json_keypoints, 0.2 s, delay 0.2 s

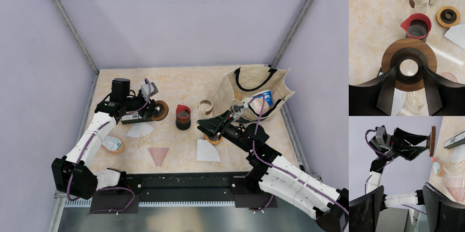R 177 -61 289, 62 78 5, 17 -8 -98, 67. L 297 131 227, 41 -76 -51, -88 -48 1, 43. Camera -172 16 942, 51 4 -86, 0 -100 -4
{"right": {"points": [102.8, -155.3, 283.6, 169.8, -58.0, 332.0, 184.8, -64.7, 246.6]}, "left": {"points": [247.5, 222.0, 288.7, 268.7, 116.0, 227.7, 324.3, 146.5, 226.9]}}

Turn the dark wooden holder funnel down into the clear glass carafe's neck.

{"right": {"points": [103.7, -148.6, 288.0, 169.9, -51.5, 338.1, 186.3, -57.8, 252.8]}, "left": {"points": [225.8, 209.2, 293.2, 258.1, 96.3, 266.6, 274.9, 104.5, 259.4]}}
